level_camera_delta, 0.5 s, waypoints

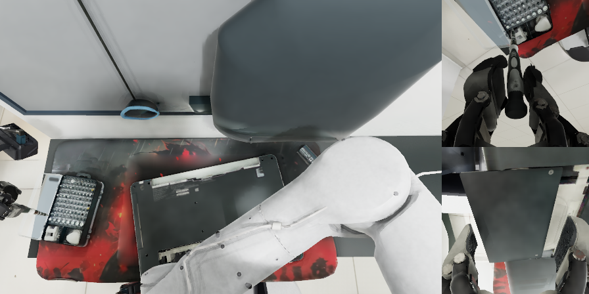R -79 731 -52, -2 100 8, -19 -8 98, 90. L -389 562 78, 4 100 -7, 83 -8 -55, 16. Camera 760, -1 94 33, 100 1 0

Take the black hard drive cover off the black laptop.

R499504506500500500500 L500500500500500500484
